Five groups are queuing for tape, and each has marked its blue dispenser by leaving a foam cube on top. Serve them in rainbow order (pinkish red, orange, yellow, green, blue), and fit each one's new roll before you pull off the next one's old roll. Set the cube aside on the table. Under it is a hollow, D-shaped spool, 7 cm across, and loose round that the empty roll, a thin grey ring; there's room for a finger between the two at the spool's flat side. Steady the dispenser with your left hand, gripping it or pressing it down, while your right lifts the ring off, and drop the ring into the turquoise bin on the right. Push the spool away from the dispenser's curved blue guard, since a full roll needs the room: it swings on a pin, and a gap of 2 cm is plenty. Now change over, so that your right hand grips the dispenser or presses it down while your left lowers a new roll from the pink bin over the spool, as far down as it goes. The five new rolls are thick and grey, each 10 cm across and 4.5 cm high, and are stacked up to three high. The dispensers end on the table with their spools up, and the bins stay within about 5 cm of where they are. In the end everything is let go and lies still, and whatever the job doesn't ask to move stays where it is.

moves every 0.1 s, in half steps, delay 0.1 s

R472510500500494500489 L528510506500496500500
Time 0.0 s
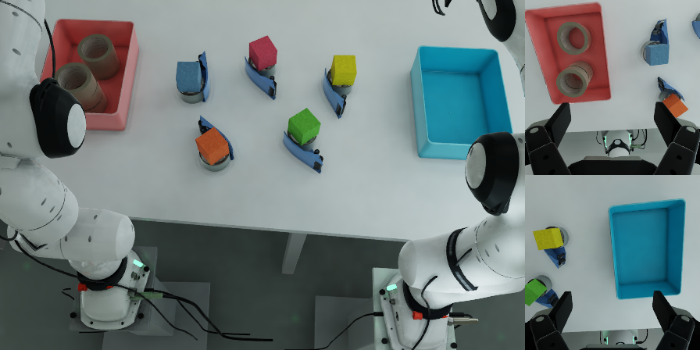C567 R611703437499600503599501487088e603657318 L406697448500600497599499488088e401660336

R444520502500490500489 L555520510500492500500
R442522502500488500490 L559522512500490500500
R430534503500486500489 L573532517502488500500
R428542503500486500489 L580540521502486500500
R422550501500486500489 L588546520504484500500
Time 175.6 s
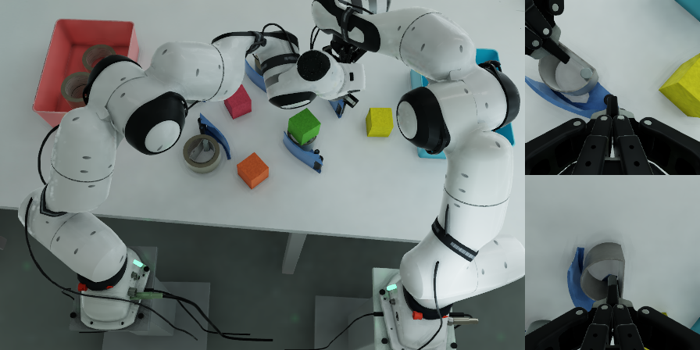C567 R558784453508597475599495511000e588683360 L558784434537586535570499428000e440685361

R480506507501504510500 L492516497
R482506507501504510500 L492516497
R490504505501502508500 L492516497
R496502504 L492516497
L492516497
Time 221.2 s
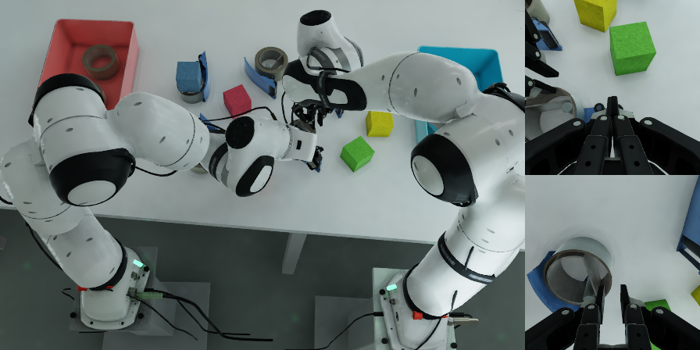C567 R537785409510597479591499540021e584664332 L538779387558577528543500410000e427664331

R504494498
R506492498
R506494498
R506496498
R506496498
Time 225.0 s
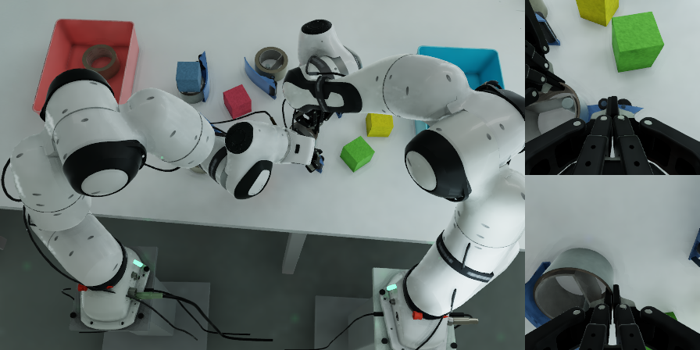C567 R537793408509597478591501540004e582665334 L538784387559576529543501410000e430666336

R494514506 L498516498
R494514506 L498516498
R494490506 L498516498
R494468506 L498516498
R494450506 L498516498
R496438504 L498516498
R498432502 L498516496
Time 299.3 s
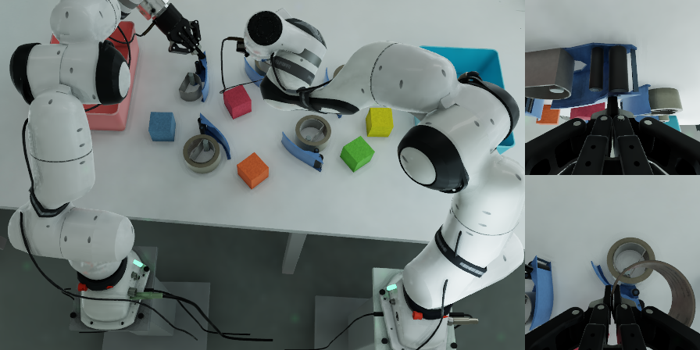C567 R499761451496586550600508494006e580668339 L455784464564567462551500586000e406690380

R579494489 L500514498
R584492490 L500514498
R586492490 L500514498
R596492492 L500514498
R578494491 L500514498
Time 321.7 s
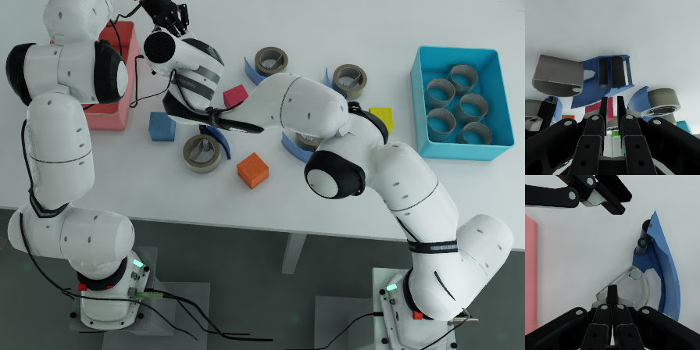C567 R439781447493590543598514487000e544715353 L443775470553577465561494579010e404689380

R505464514478522526500 L402418472515524509507
R505468514478522526500 L400424471515524511507
R505470516478524526500 L400430467513524511513
R507472516476524526500 L401434464513524511507
R505472516476526528500 L401438462513524511506
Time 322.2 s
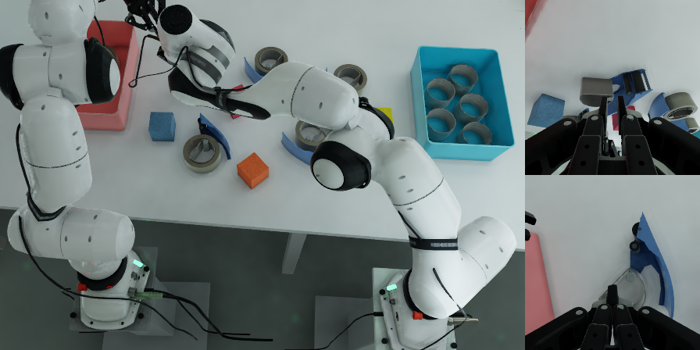C567 R441777450485593533594524474000e547715356 L424767471540586469573491568017e402685376

R505476518478526528500 L399444459513524511507
R505478520478526528500 L399450457515524511507
R505478520478524528500 L399454455515522509507
R503478522478524528500 L401462454517522509508
R503480522478524528500 L401468454517522509507
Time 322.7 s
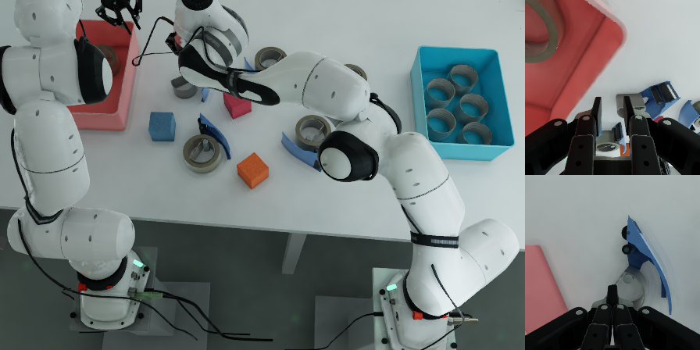C567 R444775453477595522586531459000e551715360 L405764471527593473584491554027e400681372

R502482524478524530500 L403472452517520511506
R502484524478526530500 L405478452517520511506
R502486526478526530500 L404482450517520511506
R502490524478526530500 L406486448517522511506
R504494524478524530500 L408496448517522509500
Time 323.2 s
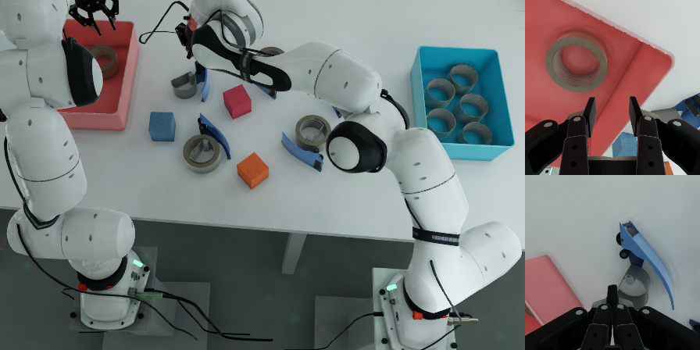C567 R447772457466593514575536444000e555714364 L386765470514597482592494539040e398676367

R504496524478524528500 L412506448517520509500
R505498522476524528500 L416512447517520509500
R505500522476526528500 L430528449517520511500
R503502522476526530500 L447538449517520509500
R503504522478524528500 L461540451517518509500
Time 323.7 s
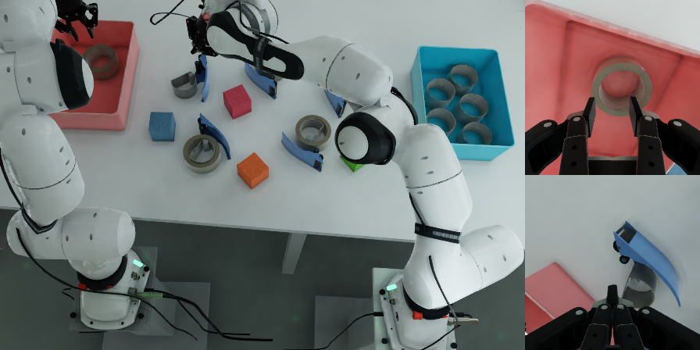C567 R450772460454589506562537431000e560715367 L369772469503600493597498524040e396672362

R501502516483518521500 L477524451510512505500
R499504514483520521500 L489516453506506502500
R497504512481520521500 L495508456
R497506510481520521500 L495506462
R499508512483520521500 L498504464
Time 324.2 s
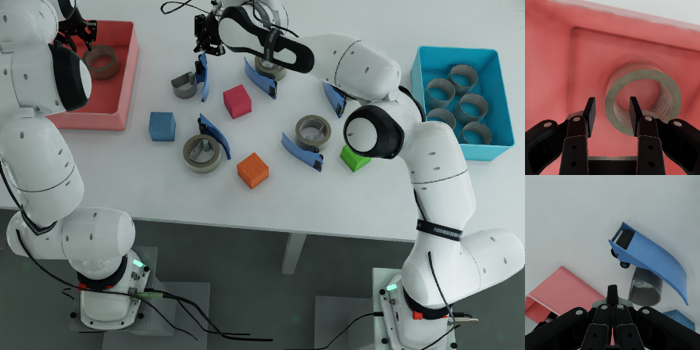C567 R451774463446584502551535421000e565715370 L365782467499600500599501516040e395671360

R499504512487516517500 L498494468
R497506508489514513500 L498488470
R494506506491512513500 L498482472
R492508507491512513500 L498480474
R494512506491512513500 L498480474
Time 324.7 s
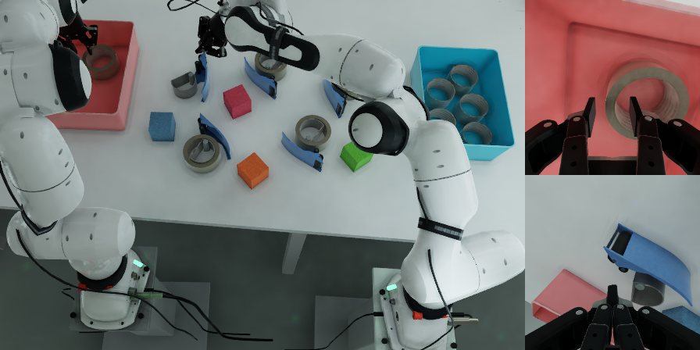C567 R452777463441581501544533417000e567716372 L365785466499600500599501515040e395671360

R497514508491512513500 L498480474
R497512508493512513500 L498480474
R497504508493510511500 L500480476
R497498508495508508500 L503484482
R497494508495508508500 L505492488
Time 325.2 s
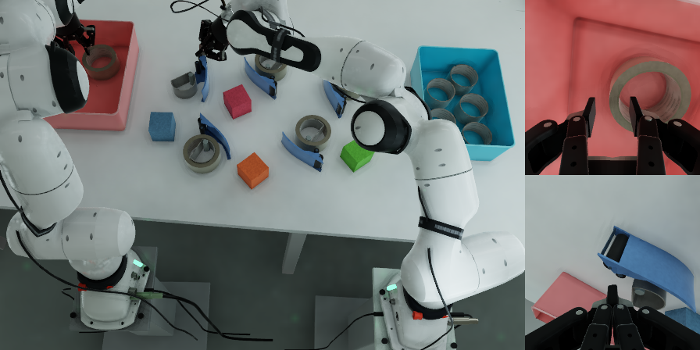C567 R452780463438579500541532415000e569717372 L364783464499600501599501516040e395670358

R497492508496508506500 L506498494
R497494508496506506500 L504504500
R499496508496506506500 L502506504
R500498506 L500504506
L498504506
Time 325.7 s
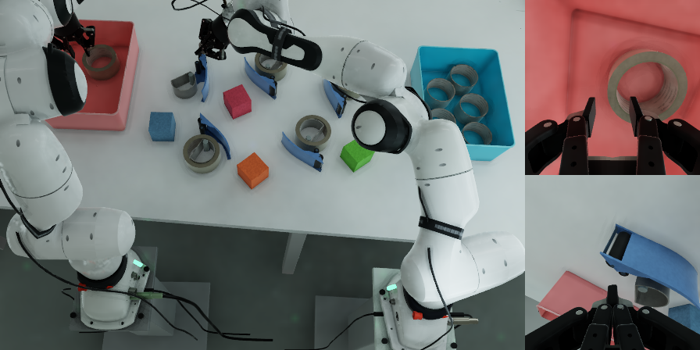C567 R451779464436577501538532413000e569717373 L365782462500600500599500516040e395669356

L496504506
L496504506
L498504506
L498504506
L498504506
L498504506
L498502506
L498502506
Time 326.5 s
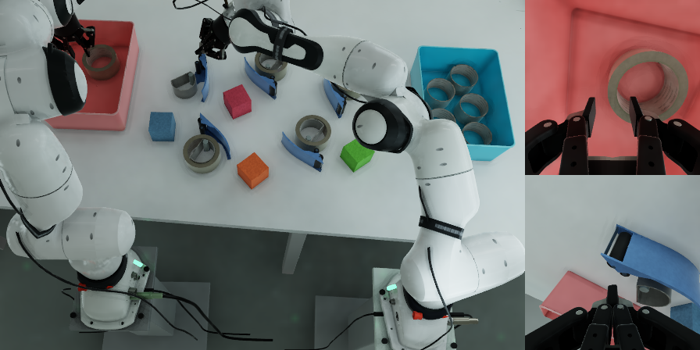C567 R451779464435576501537532413000e569717373 L365782462500600500599500516040e395669357

L498500506
hold
hold
hold
hold
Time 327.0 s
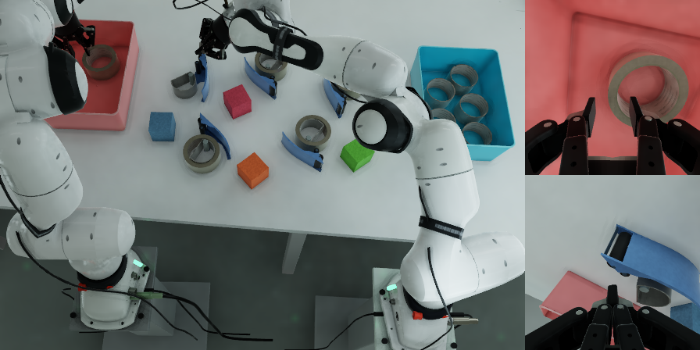C567 R451779464435576501537532413000e569717373 L365782463500600500599500516040e395670358

hold
R500516500 L502514498
R498530500 L502526498
R500536500 L502540498
R500538502 L502548500
R500534504 L502552504
R502528504 L504552504
R502520504 L504538504
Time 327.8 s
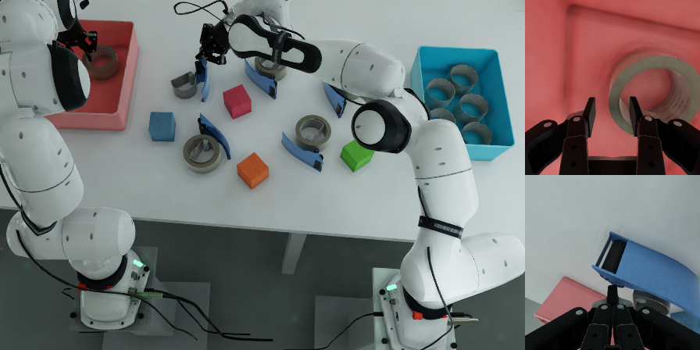C567 R451784464435576500536531412000e569719373 L365789463499600497599501516040e395671360

R502516504 L506522502
R502516504 L506510502506500498460
R502516504 L506502502506500498460
R502516504 L506502502506500498461
R502516504 L506502502506500498477
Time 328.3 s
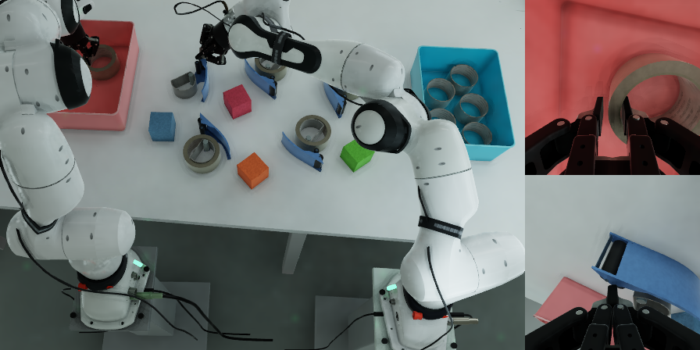C567 R451784464435576501535531412000e569719373 L364792463499600497599502516018e395673362

R502516504 L506502498506500498486
R502516504 L506504496504500498486
R502516504 L506502494504502498486
R502516504 L508502493
R502516504 L506502494
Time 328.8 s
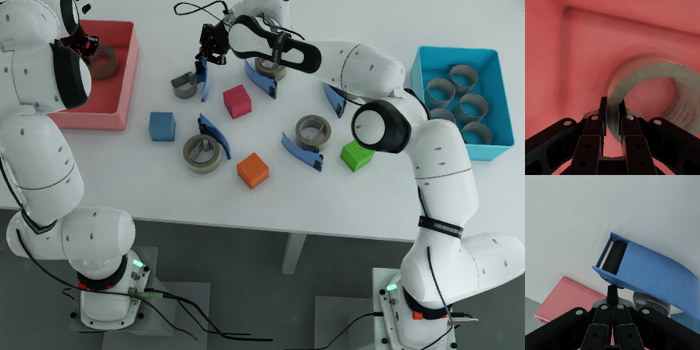C567 R451784464435576501536532412000e569719373 L364792464499600500599501517014e395672362

R502516504 L506502494
R502516504 L506502494
R502516504 L506480494
R502516504 L506456494
R502516504 L504426496498508502490
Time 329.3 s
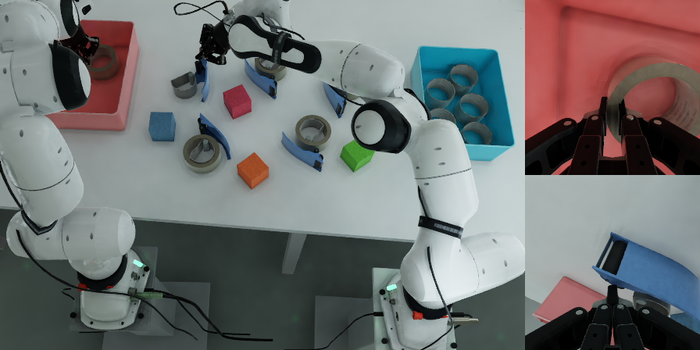C567 R451784464435576501536532412000e569719373 L365792464500600501599500516014e395671361

R502516504 L498396496498516504490
R502516504 L492394499500518506490
R502516504 L486384499501522508490
R502516504 L482380499499526512490
R502516504 L480376499499530514490
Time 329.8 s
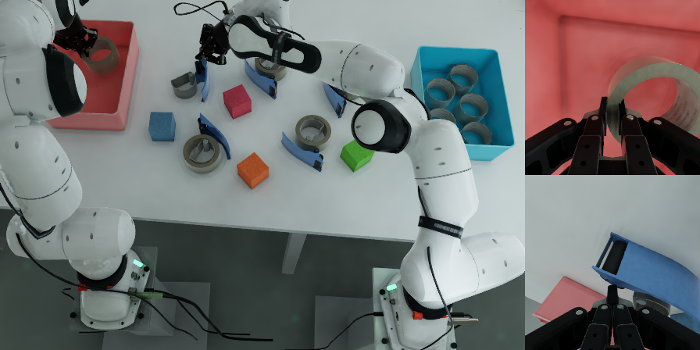C567 R451784464435576501536532412000e569719373 L368780463501600502600498507014e395668355

R502516504 L480402501499522512490
R502516504 L490404501499524512490
R502516504 L498402498499526514490
R502516504 L506392498499530516490
R502516504 L528394494499532516490
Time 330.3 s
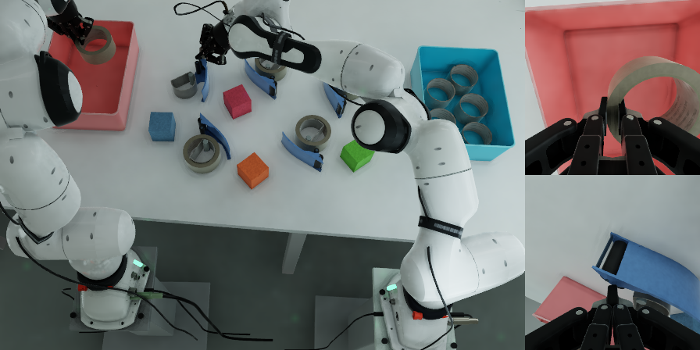C567 R451784464435576501536532412000e569719373 L370766463499600504599501490014e396665348

R502516504 L544404491501532516490
R502516504 L555414488501532516490
R502516504 L563434484501532516490
R502516504 L567452480501532516490
R502516504 L569462477501532516490
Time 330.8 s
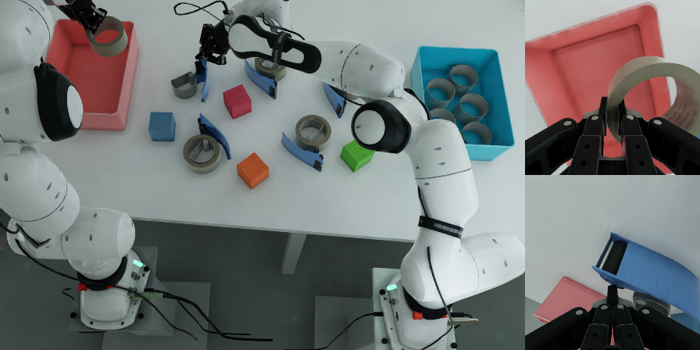C567 R451784464435576501536532412000e569719373 L383754462497600507595505469014e398662342

R502516504 L539468481501522514490
R502516504 L537472484503522514490
R502516504 L541476487505524516490
R502516504 L555478488505528516490
R502516504 L538476493507520514490
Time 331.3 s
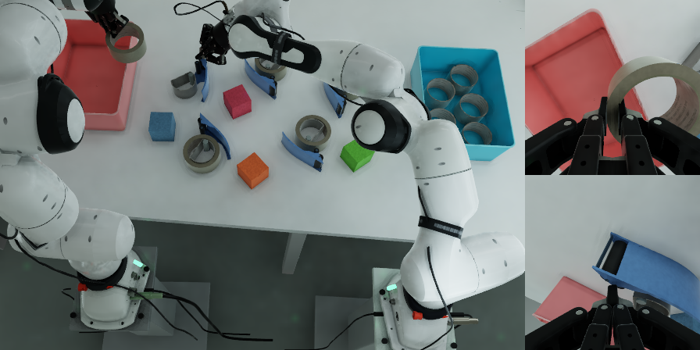C567 R451784464435576501536532412000e569719373 L398754459495600507588508453014e401660337

R502516504 L542480495507522514490
R502516504 L542484495507524514490
R502516504 L554490494509528515490
R502516504 L538486497507520514490
R502516504 L540488497509522513490
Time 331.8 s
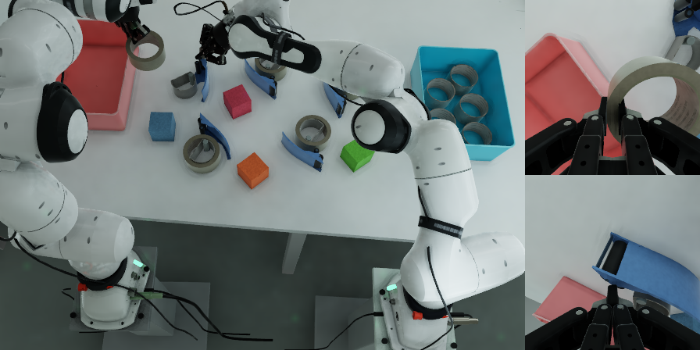C567 R451784464435576501536532412000e569719373 L412757456493599509579511440014e403660335

R502516504 L544490499509524513490
R502516504 L554496498509528513490
R502516504 L536490502509522511490
R502516504 L538494501509522511490
R502516504 L540500505509526513490
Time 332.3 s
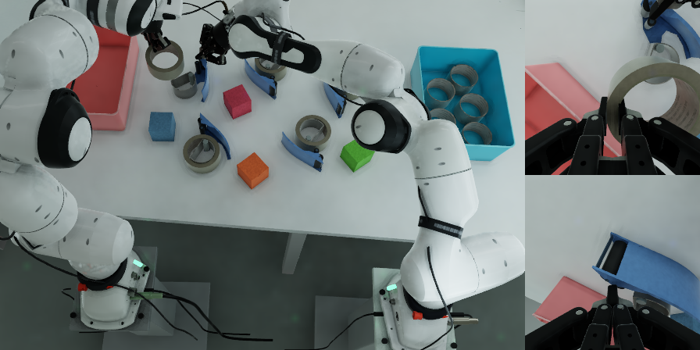C567 R451784464435576501536532412000e569719373 L425761454492599512569514429014e404660334

R502516504 L546506505509528513490
R502516504 L537502508509522511490
R502516504 L525508512509518511490
R502516504 L513510519509516509490
R502516504 L508514524507516510490
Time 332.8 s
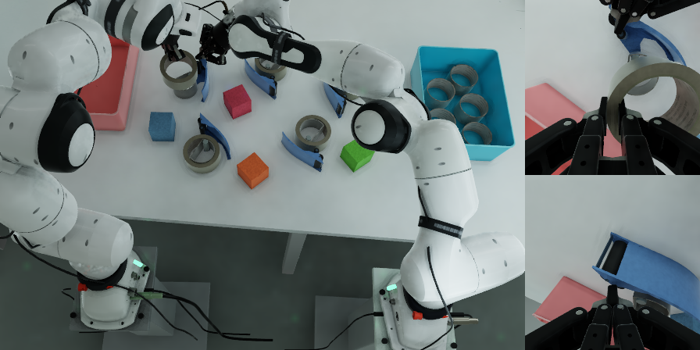C567 R451784464435576501536532412000e569719373 L435766451491598515557518420014e406660334

R502516502 L506512526507514510490
R502516504 L504506528507510510490
R502516504 L500504530507506508490
R502516502 L496502530507504508490
R502516504 L492502533507502508490
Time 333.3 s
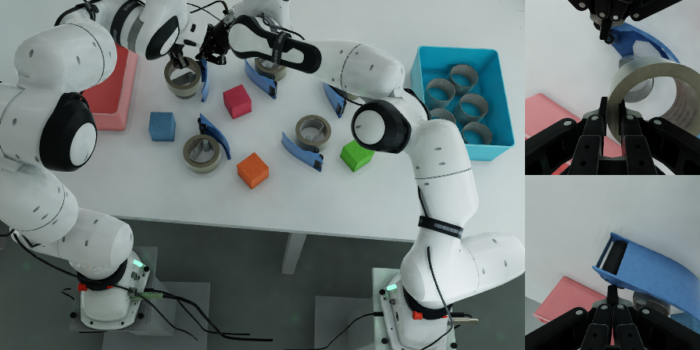C567 R451784464435576501536532412000e569719373 L437771449491598517552519417014e407660335

R502516504 L490504533505502508490
R502516502 L490504533505500508490
R502516504 L490502533507500508490
R502516504 L490496533506500506490
R502516504 L490490533506500506490
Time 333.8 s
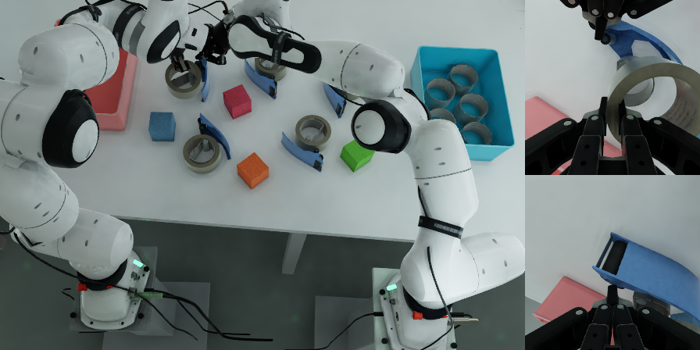C567 R451784464435576501536532412000e569719373 L437775449491598517551519416014e407661337

R502516504 L490484533506498506490
R502516502 L490482533506498506490
R502516504 L490482533506498506490
R502516504 L490482533506498506490
R502516502 L490484531504498506490
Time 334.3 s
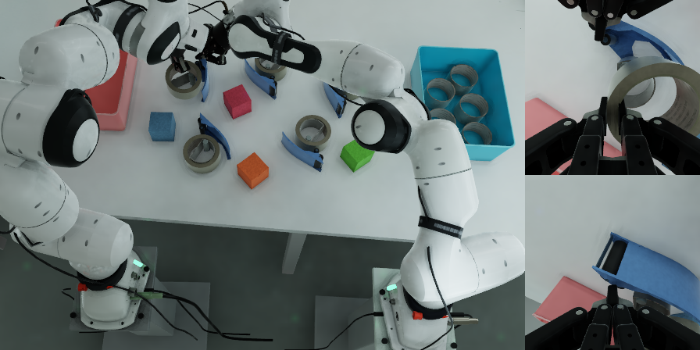C567 R451784464435576501536532412000e569719373 L437775450490598517550520416014e407661337

R502516502 L496488524504496504490
R502516504 L499496514
R502516502 L502502506
R502516502
R502516502
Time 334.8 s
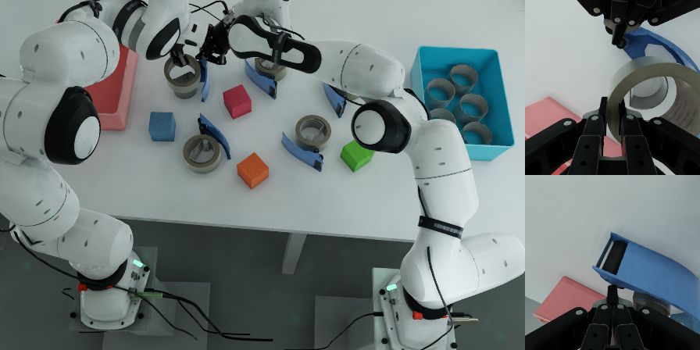C567 R451784464435576501536532412000e569719373 L436773454489597520551523417014e407661338

R502516504 L498498496
R502516504 L496496494
R502516502 L498496496
R502516502 L498496496
R502516502 L498498496
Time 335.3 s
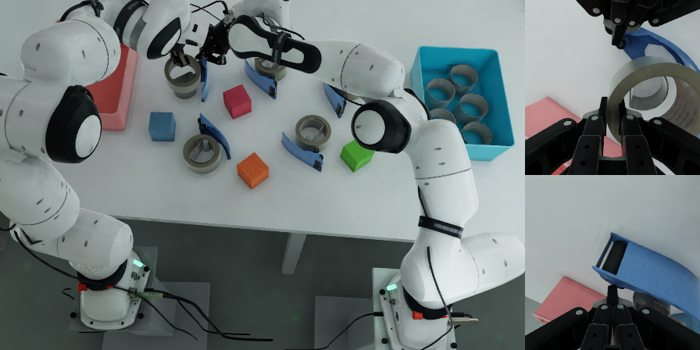C567 R451784464435576501536532412000e569719373 L436773454488597519551523417014e407661339

R502516504 L500498496
R502516502 L500498496
R502516502 L500504496
R502516502 L500512496
R502516502 L500518496
R502516502 L500524496
R502516504 L500528498
R502516502 L502530500
R502516502 L502530504
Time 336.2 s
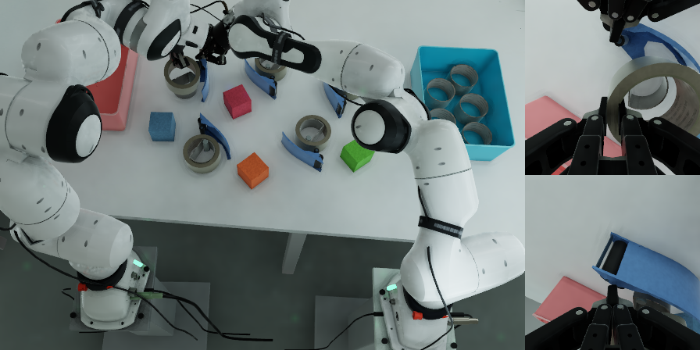C567 R451784464435576501536532412000e569719373 L436775453487597519551523417014e407661339

R502516502 L503526508
R502516502 L501522510
R502516502 L499520512
R502516502 L499516514
R502516502 L497516516
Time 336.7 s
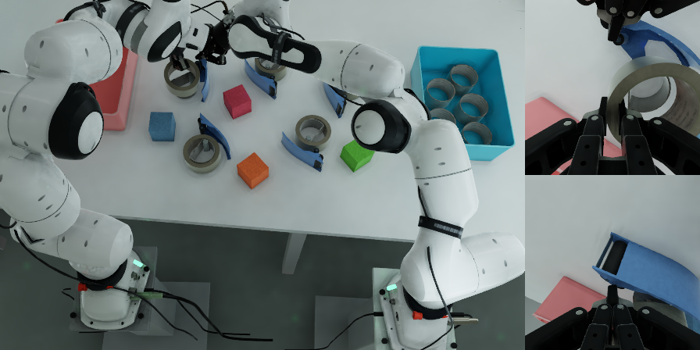C567 R451784464435576501536532412000e569719373 L435777453487598518551522417014e408662341

R502516502 L499514514
R502516502 L501512514
R502516502 L503512512
R502516502 L503510512
R502516502 L503514514
R502516502 L503518514502502498490
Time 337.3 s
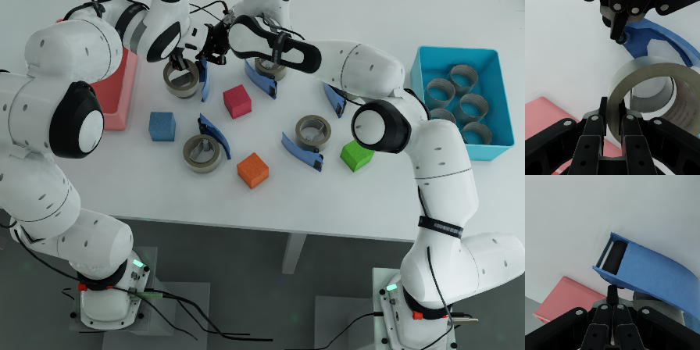C567 R451784464435576501536532412000e569719373 L435778454487597518551522417014e408662341

R502516502 L501520512500502498490
R502516502 L499522512498500496490
R502516502 L499520512
R502516502 L497522512
R502516502 L497522510
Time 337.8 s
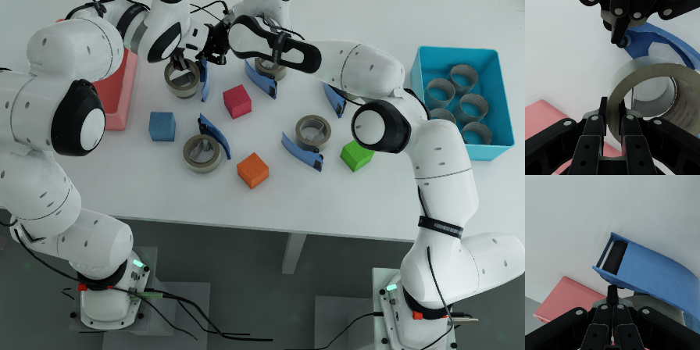C567 R451784464435576501536532412000e569719373 L435779455487598518551522417014e408663343

R502516502 L499518508
R502516502 L499512508
R502516502 L499508508
R502516502 L500506506
R502516502 L500506506
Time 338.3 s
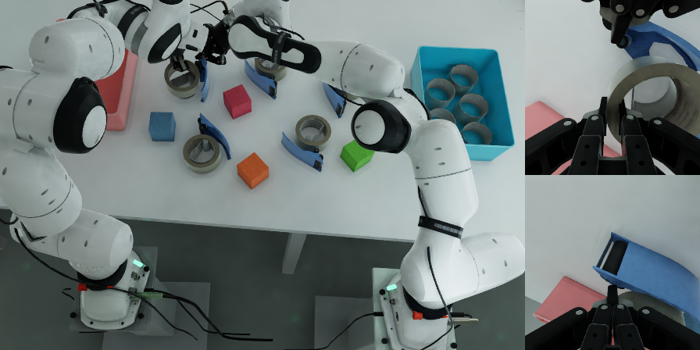C567 R451784464435576501536532412000e569719373 L435781455487598518551522417014e408663344

R502516502 L500506506
R502516502 L500506506
R502516502 L502504504
R502516502 L504502502
R502516502 L504498502
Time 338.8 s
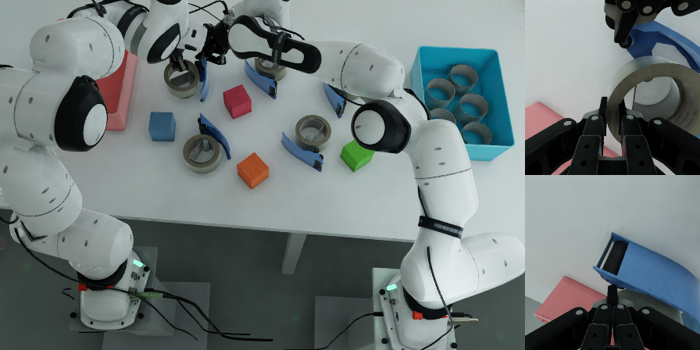C567 R451784464435576501536532412000e569719373 L434782456488598518552521417014e408663345

R502516502 L504498500
R502516502 L504498500
R504516502 L504498498
R504516502 L504500498
R502516500
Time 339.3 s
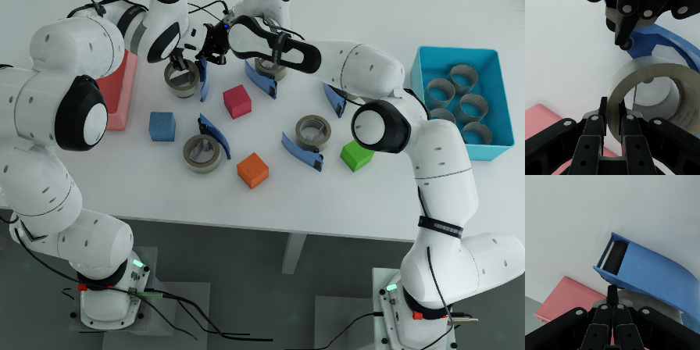C567 R451784464435576501536532412000e569719373 L435782456489598518552521417014e408663345

R502516500
R504516502
R504516502
R502516500
R502516500 L498516500487504493490
R504516502 L498530504477506487490
R504516500 L495544508469508484490
R504516500 L497552514467508486490
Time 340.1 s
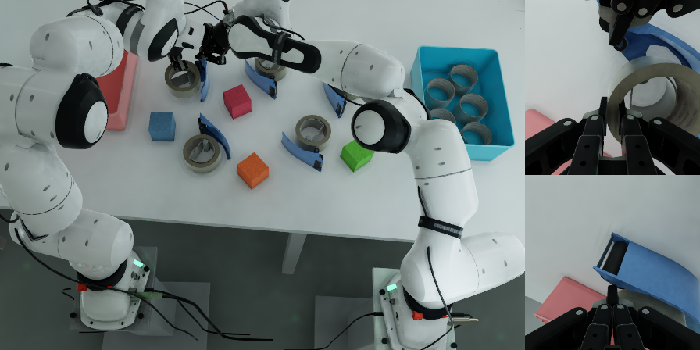C567 R451784464435576501536532412000e569719373 L435784456494599512551513415014e408664347

R504516500 L499558510475506492490
R504516500 L503560508486504497490
R504516500 L504542502492502501490
R504516500 L506520500
R500500500500500500500 L500500500500500500490
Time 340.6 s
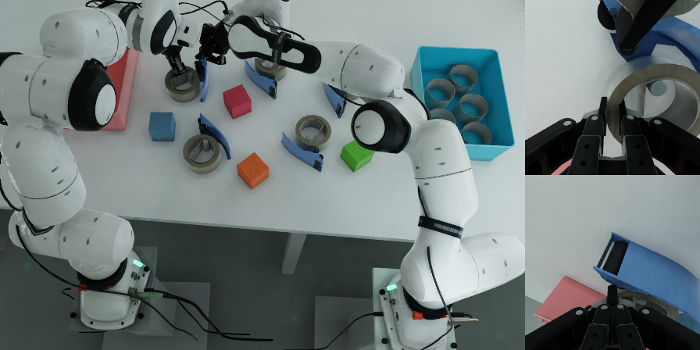C567 R451784464435576501536532413000e569719373 L434793458500600501549501413014e409669356

L500500500
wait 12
L500500500500500500514
L500500500500500500508
L500500500500500500508
hold
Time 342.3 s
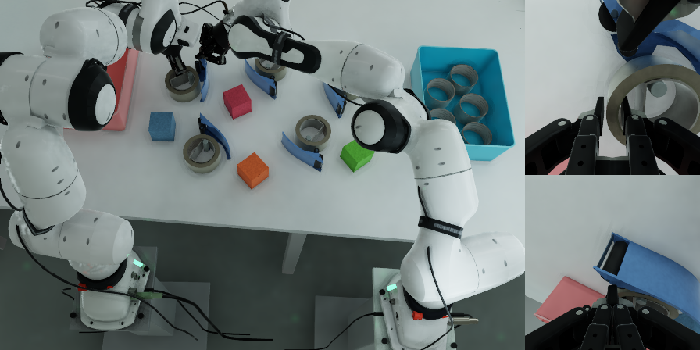C567 R451784464435576501536532413000e569719373 L434793458500600501549501413022e409669356

hold
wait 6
L500474498
L500446498
R514474499 L498416498
R526450498500500496500 L498388494
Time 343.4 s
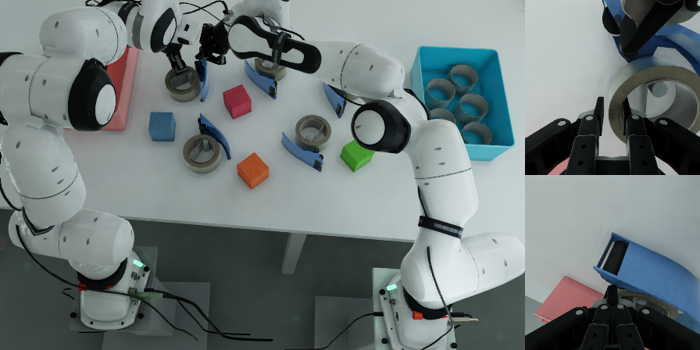C567 R451784464435576501536532413000e570718373 L434791459500600501549501413022e408669356

R554436494499502490515 L498376494500500500533
R577424489499502486515 L498374494500500500533
R595418478497502480513 L498380494500502500532
R608424469494502476515 L497388492498502500540
R614432462494504474514 L499392490498502500540
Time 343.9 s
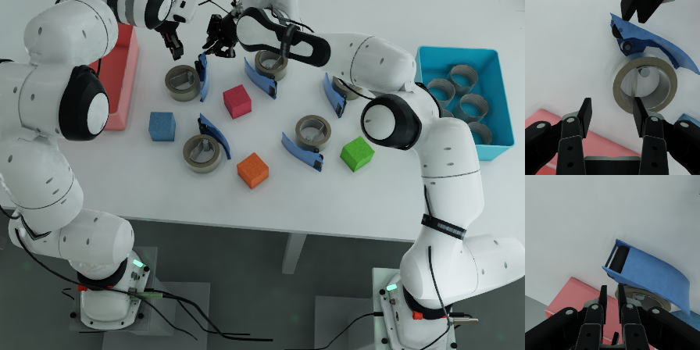C567 R459778467437578503537532413015e574712373 L434771460499600501549501413051e407665349

R616442462494504474514 L499394488498500500533
R588456464495504478500 L499422488500500500523
R588460464495506478515 L498438472500500500510
R590460464495506478515 L497452454
R602458465496506476514 L496456440
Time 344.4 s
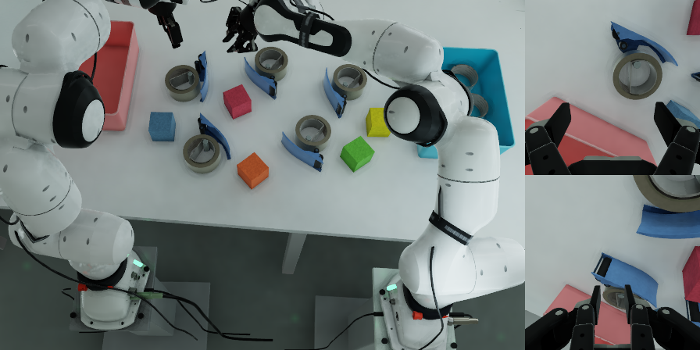C567 R474772465445584502540527412036e583699371 L435757460500600501549501413088e407663345

R584460468497506480500 L494464446
R590458468497508478514 L493474454
R594456466496508476514 L492484464
R604456465496508474513 L492490472
R586460468497508480500 L494492476
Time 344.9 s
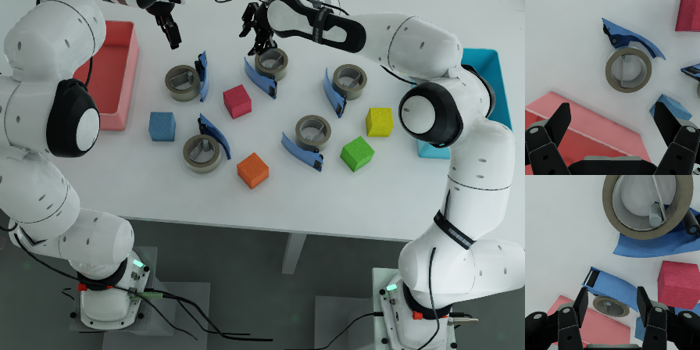C567 R488768463453588501541523412058e588691367 L435753455500600501548501412088e406662340

R590460468499508478515e518430445 L495492478
R596460466499508478515e516430443 L495490480
R604458465496508476514 L495490484
R582458464497506482500 L497494490
R586456464497506482515 L498498496
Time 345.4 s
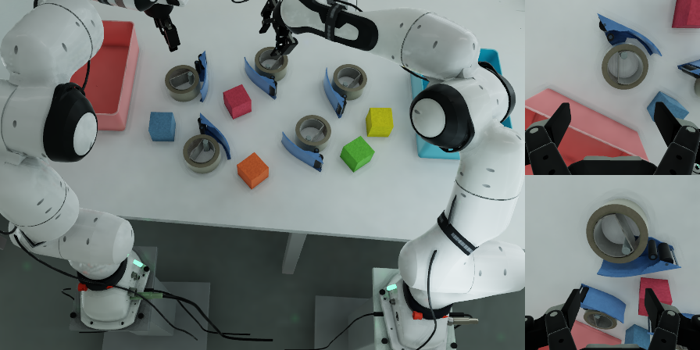C567 R503766462463593502542518411073e591683362 L434752453499600501548501413088e406661338

R590458464497506482515
R602458463497506480514 L500504504
R582462466499506482500 L500502506
R586460466499504482500 L500502506
R592460464499504480500 L500502506
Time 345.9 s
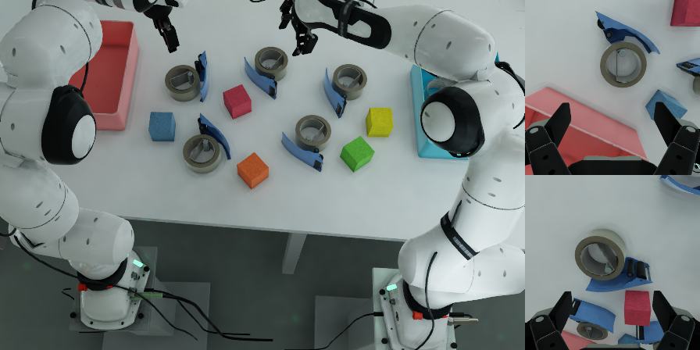C567 R517762460471596501540513409088e594678357 L434752452499600501548501413088e406661337

R606460463499504478500 L502502506
R586464468501502480500 L502502506
R590462468501502480500 L502502506
R596464466501502478500 L502502506
R608462465500502474500 L502502506
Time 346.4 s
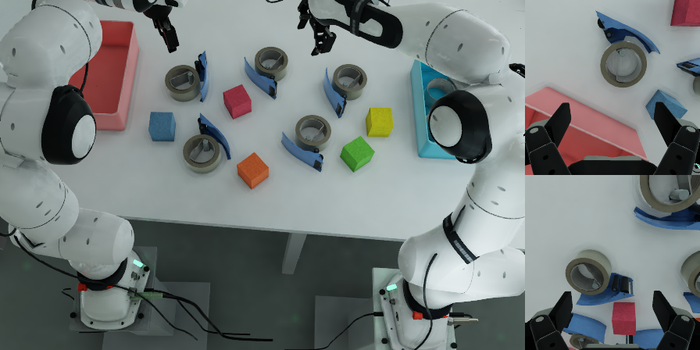C567 R530759458478597500540509409088e597673352 L434752452499600501549501413088e405661337

R590466470503502478500 L502502506
R592464470503502478500 L502502506
R594466468503502478500 L502502506
R596466468500502476500 L502502506
R592466468501502478500 L502500506
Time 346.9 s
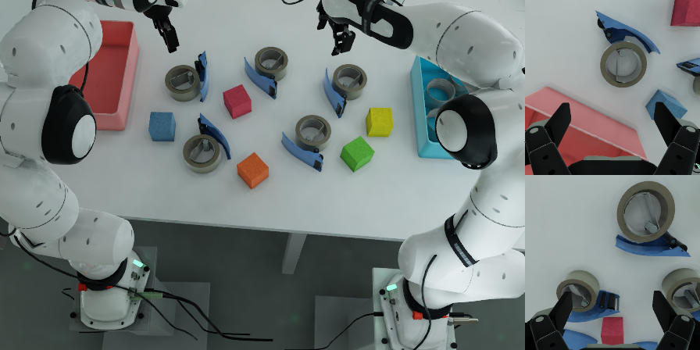C567 R544757456486599500539505408088e598670348 L434752452499600501549501413088e406661337

R568470471503502482500 L502500504
R558472472503502482500
R554474472503502482500
R552474472501502484500
R552472474501502484500
